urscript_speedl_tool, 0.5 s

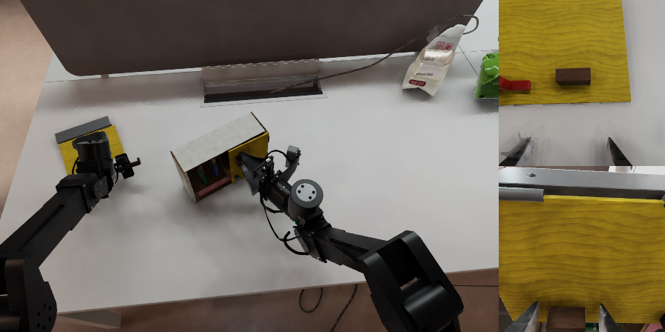R -15 635 385, -69 1 72, -1 100 -2, 42. L -375 729 422, -31 72 62, 91 3 41, 52. Camera 748, 0 86 51, 100 0 0

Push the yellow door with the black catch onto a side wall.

speedl(in_tool([0.000, 0.000, 0.000, 0.00, 0.00, 0.00]), a=5) # right
rq_move(134) # right
speedl(in_tool([0.014, 0.002, -0.002, -0.01, 0.04, -0.02]), a=5) # left
rq_move(103) # left
